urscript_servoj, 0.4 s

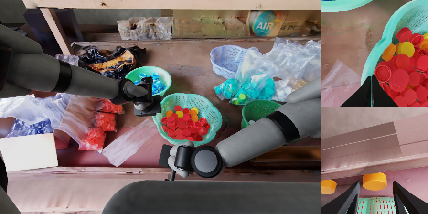R joints -63 24 -112 -119 -62 38 -71, 322 4 21, 39 -10 -92, 25 97 0, 44. L joints -76 38 -101 -92 123 5 18, 501 87 86, 46 -31 -83, -11 -95 30, 1. Torso joints 612. Base. Camera 62 58 564, 69 1 -72, 2 -100 0
servoj([-1.1058, 0.4258, -1.9570, -2.0698, -1.0844, 0.6560, -1.2420]) # right
rq_move(131) # right
servoj([-1.3297, 0.6591, -1.7625, -1.5977, 2.1554, 0.0885, 0.3066]) # left
rq_move(253) # left
set_torso([0.612])
set_base([0.000, 0.000, 0.0000])

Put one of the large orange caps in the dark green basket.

servoj([-1.1179, 0.4249, -1.9597, -2.0846, -1.0841, 0.6666, -1.2618]) # right
rq_move(129) # right
rq_move(255) # left
set_base([0.000, 0.000, -0.0001])
